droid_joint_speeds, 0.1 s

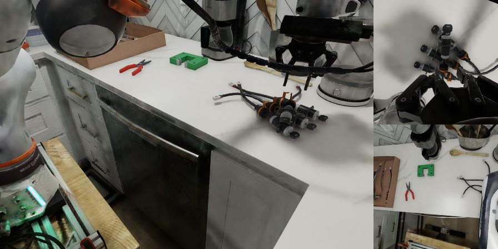R joints 112 -50 -119 -69 -42 98 -33, 629 -370 112, -1 0 -100, -36 93 1, 42. Camera 37 -607 392, 54 61 -58, 75 -67 -2

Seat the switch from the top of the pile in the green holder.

[0.10, 0.16, -0.20, -0.26, -0.22, 0.05, 0.17, 0.50]
